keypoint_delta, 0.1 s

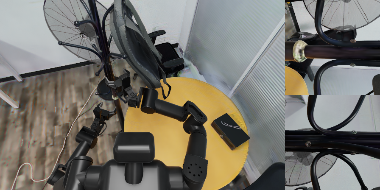R -181 752 658, -53 -5 84, 84 0 54, 106. L -259 1083 646, 33 9 94, 94 0 -33, 105. Camera 1334, -2 83 55, 100 2 0

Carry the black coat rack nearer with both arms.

R491502513504499500494499496 L508499514493501502508499497
